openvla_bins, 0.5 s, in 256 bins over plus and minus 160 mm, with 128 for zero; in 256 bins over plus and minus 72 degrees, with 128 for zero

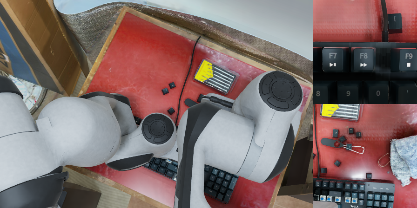R 186 47 877, -2 24 97, 94 33 -6, 78. L 4 121 1120, 1 24 97, 92 39 -10, 14. Camera 1166, 0 -24 -97

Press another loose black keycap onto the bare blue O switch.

128 128 128 128 128 128 255 128 128 128 128 128 128 35
